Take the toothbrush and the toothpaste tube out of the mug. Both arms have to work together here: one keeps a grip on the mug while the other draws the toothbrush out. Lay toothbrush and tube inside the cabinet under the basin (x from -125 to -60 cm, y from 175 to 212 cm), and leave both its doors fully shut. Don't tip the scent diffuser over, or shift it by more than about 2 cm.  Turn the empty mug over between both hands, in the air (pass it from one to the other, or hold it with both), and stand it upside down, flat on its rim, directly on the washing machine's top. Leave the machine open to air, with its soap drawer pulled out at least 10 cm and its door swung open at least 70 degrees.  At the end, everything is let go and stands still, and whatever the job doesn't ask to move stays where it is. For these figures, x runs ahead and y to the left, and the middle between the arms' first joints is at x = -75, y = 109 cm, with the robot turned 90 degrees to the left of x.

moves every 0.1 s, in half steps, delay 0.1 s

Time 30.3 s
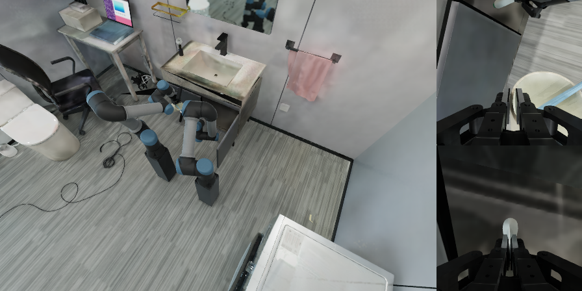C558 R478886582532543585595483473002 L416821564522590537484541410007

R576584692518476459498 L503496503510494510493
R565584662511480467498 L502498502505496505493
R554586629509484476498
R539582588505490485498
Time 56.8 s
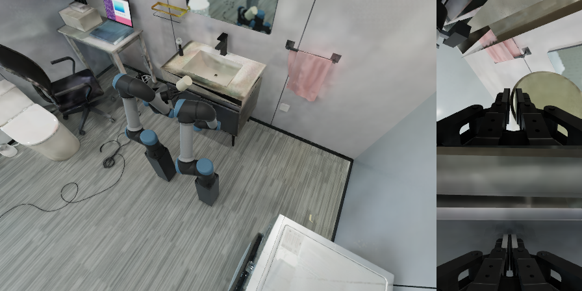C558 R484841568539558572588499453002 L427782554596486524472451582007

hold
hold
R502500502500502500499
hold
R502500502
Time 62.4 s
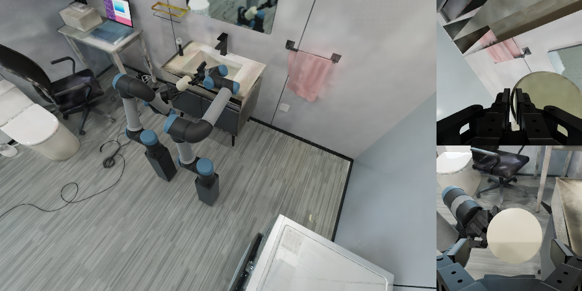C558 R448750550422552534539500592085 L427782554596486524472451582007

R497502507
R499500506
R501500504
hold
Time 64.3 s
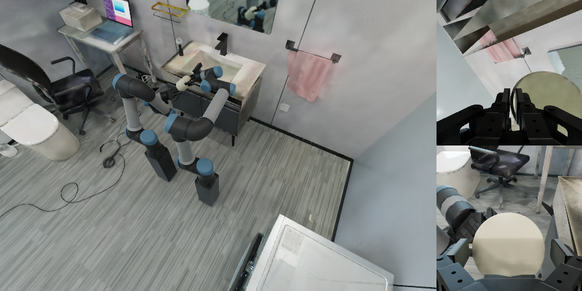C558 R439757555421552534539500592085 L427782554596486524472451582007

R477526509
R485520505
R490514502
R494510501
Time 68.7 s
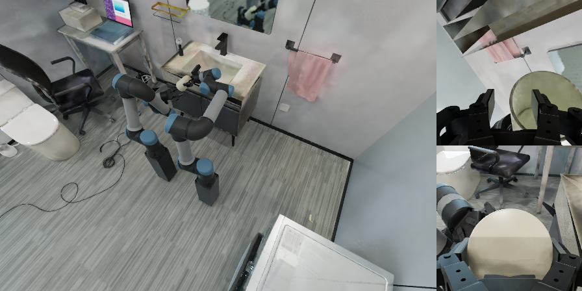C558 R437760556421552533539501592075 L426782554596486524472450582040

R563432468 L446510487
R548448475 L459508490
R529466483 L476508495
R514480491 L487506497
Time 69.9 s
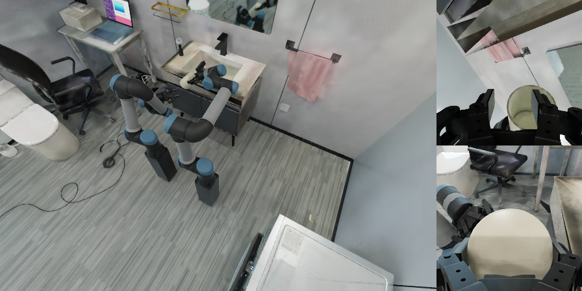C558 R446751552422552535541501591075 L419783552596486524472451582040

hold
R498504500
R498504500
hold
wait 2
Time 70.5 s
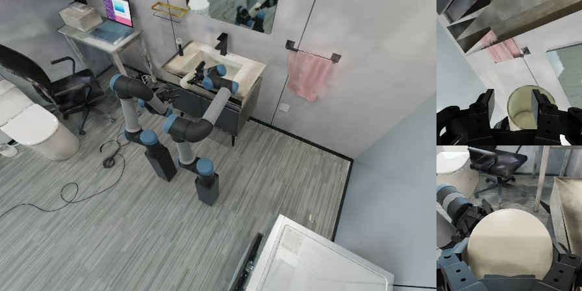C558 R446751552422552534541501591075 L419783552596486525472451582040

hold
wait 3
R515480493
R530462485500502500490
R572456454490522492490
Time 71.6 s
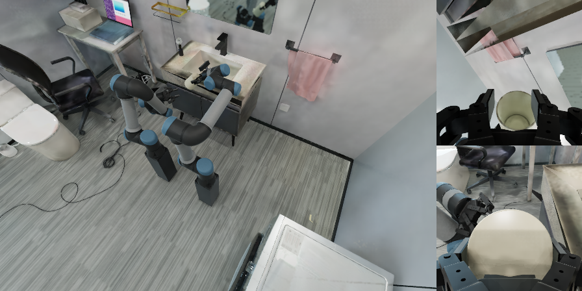C558 R460746543432560542557507582075 L419783552596486524472451582040

R675486352455590473490
R676488348456590475490
R675490346458590476490
R675490342461586480490
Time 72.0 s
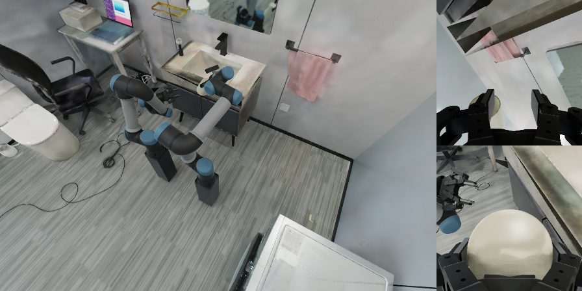C558 R481745526457575550583512554075 L419783552596486524472451582040

R673490342464584483490
R672492340466582487490
R670490339469580488490
R668490337473576489490
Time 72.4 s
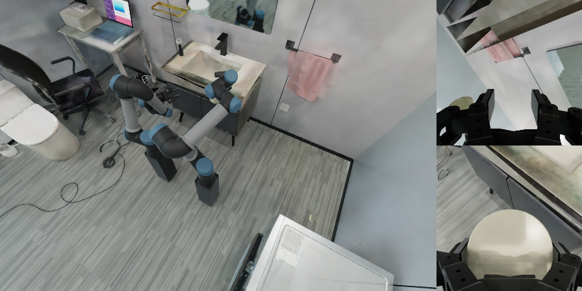C558 R502744507479585549597512520075 L419783552596486524472451582040

R668488337474576491490
R668488337476574491490
R667488335476574491490
R665488334478572492490
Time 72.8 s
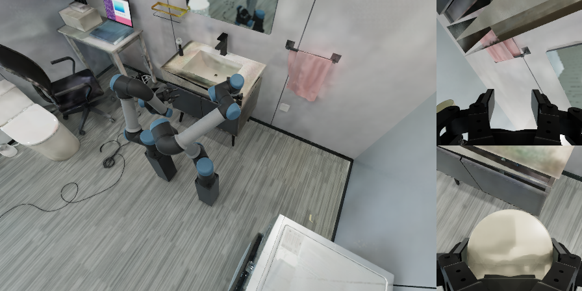C558 R522743488497590543599509488075 L419783552596486524472451582040

R662486330478572492490
R652486324480572494490
R647486317482572494490
R635488309485572495490
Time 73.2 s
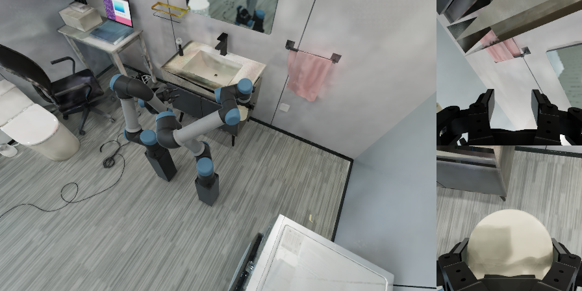C558 R542743468510594533591505459075 L419783552596486524472451582040

R627488303487570495490
R614490298489568496490
R604490291491568498490
R593490288493566497490
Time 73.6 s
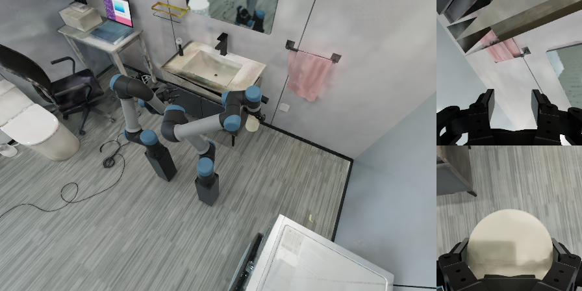C558 R555742448519595525577501437075 L419783552596486524472451582040

R586490283496566499490
R580490280498564498490
R577490279498564498490
R575490277500562498490
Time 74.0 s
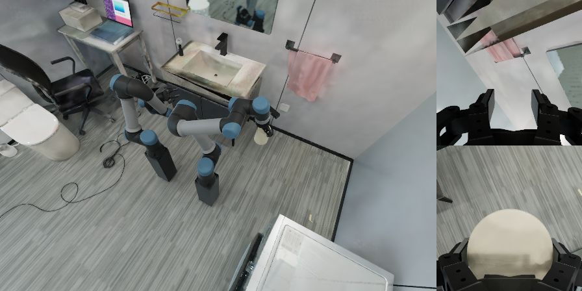C558 R567742423525595517557500418075 L419783552596486524472451582040

R573490278498562498490
R572490276498562498490
R572490276498564498490
R570492274498564498490
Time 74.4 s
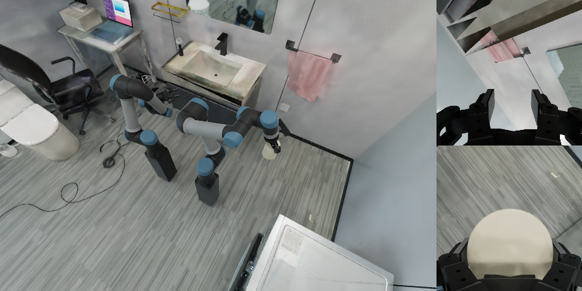C558 R576741397528595510534500406075 L419783552596486524472451582040

R568492275500564498490
R562494274500562498490
R558496273500562498490
R549498271498560498490
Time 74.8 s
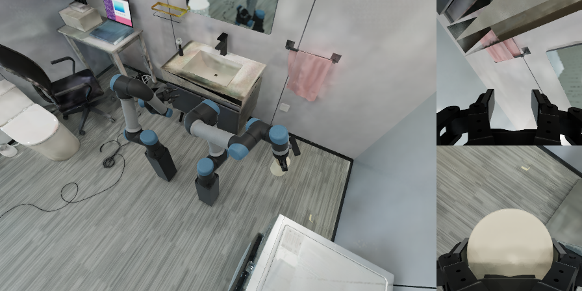C558 R585741367530595502506500400075 L419783552596486524472451582040

R545500269498560498490
R536504267498558498490
R530506267498558498490
R523508266498556498490
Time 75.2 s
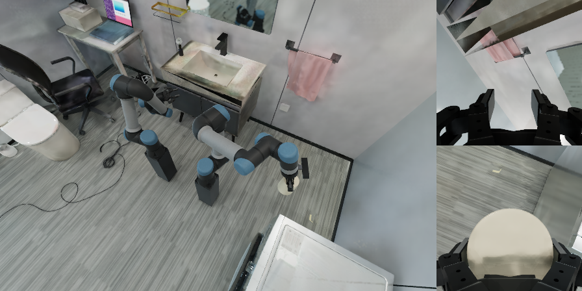C558 R590742343530595495484500401075 L419783552596486524472451582040

R519508267498556498490
R515510266498556500490
R513510266498556500490
R511510266498556500490
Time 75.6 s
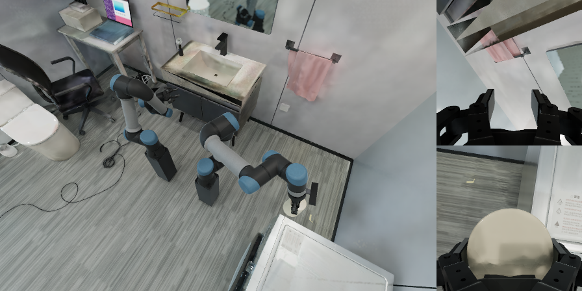C558 R593743316528595488462499408075 L419783552596486524472451582040

R511512266498556498490
R512514268498554498490
R510516271498554498490
R507526323500542498490
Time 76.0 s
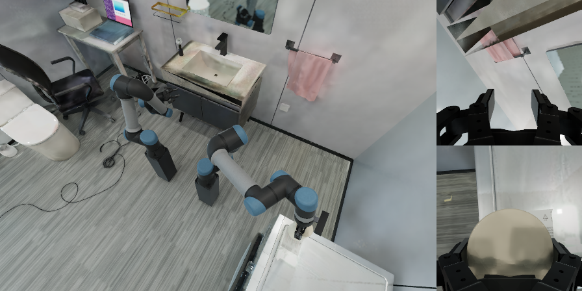C558 R595745288524595481442499419075 L419783552596486524472451582040

R504534374500530500490
R500534424500518500490
R499532459500508500490
R499520478
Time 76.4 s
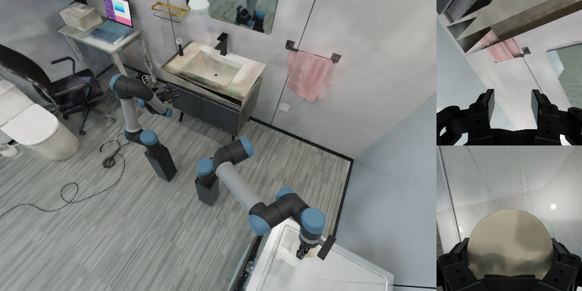C558 R596749271522595478431500428075 L419783552596486524472451582040

R497512488
R499506494
R497502497
hold
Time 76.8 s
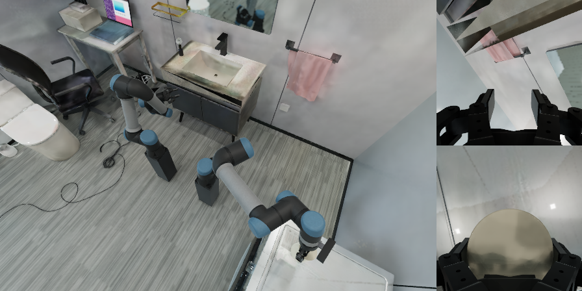C558 R596751270522595478430500429075 L419783552596486524472451582040

hold
hold
hold
hold
hold
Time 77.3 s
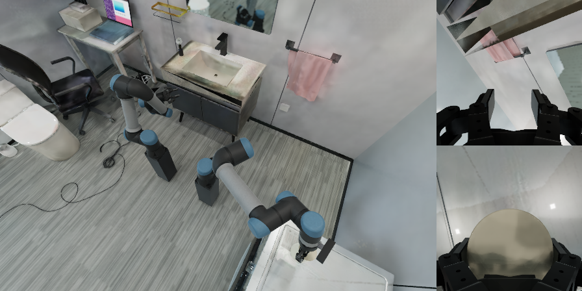C558 R596751269522595478430500429075 L419783552596486524472451582040

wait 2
R502500502
R502502502
R502504502
R502504502
R505506503
R505506503
R505506503
R505506503
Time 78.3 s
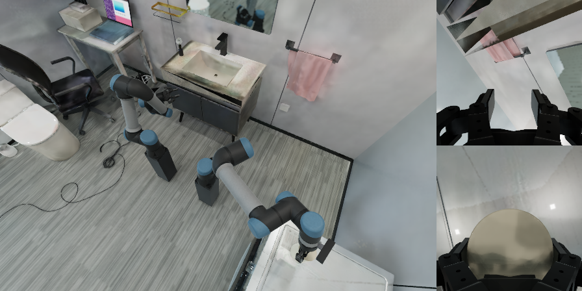C558 R596752269522595478430499429075 L419783552596486524472451582040

R505506503
R505506503
R505506503
R505506503
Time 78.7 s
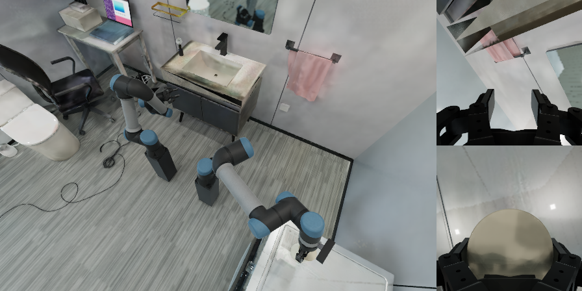C558 R596753269522595478430499429075 L419783552596486524472451582040

R505506503
R505506503
R505506503
R505506505
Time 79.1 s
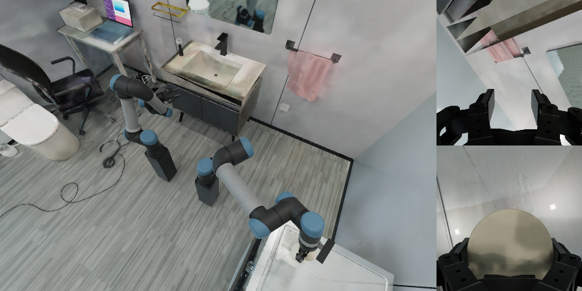C558 R597753269522595478430499429075 L419783552596486524472451582040

R505506505
R505506505
R505506503
R505506503
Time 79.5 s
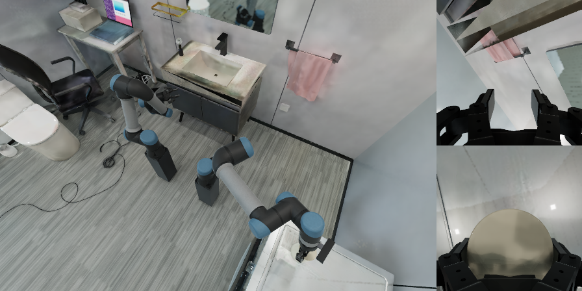C558 R597754270522595478430499428075 L419783552596486524472451582040

R505506503
R505506503
R505506503
R505506503
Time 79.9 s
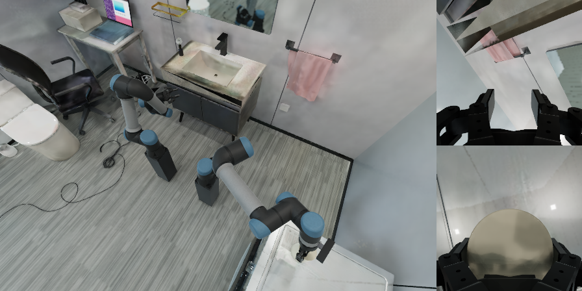C558 R597755270522595478430499428075 L419783552596486524472451582040

R505506503
R500500500
hold
hold
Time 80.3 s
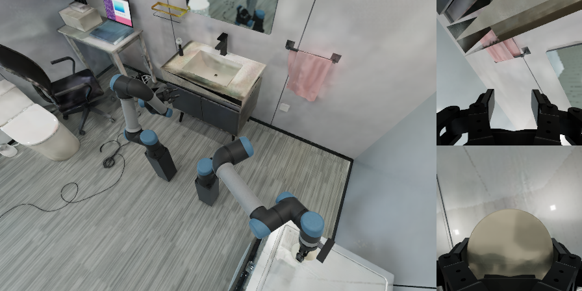C558 R597755270522595478430499428075 L419783552596486524472451582040

hold
hold
hold
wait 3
R502502500500500500514
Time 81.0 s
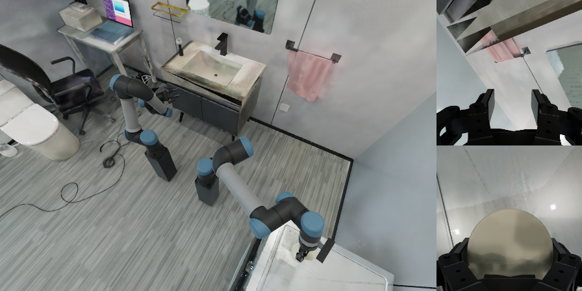C558 R597755270522595478430499429075 L419783552596486524472451582040

R502502500500498500510
R500502500500498500510
R500500500498498500510
R500500500498498500509
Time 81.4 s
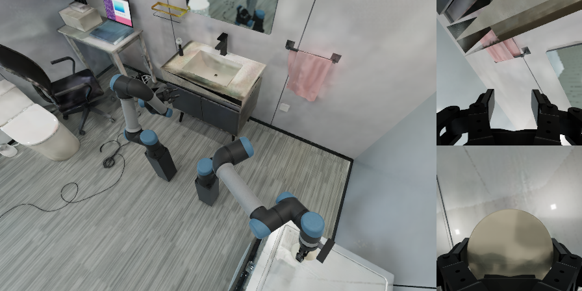C558 R597755270522595478430500429081 L419783552596486524472451582040

hold
hold
hold
hold
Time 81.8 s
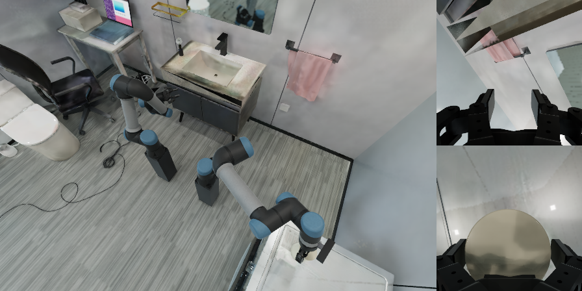C558 R598755269522595478430499428085 L419783552596486524472451582040

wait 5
R497492505
R491482508
R483468518
R475454526
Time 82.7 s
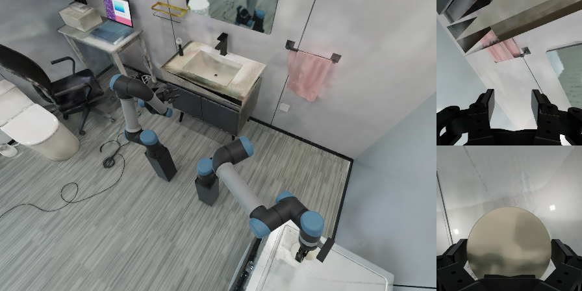C558 R597754270522595478431499428085 L419783552596486524472451582040

R456458542
R443466557
R432480566
R427496571
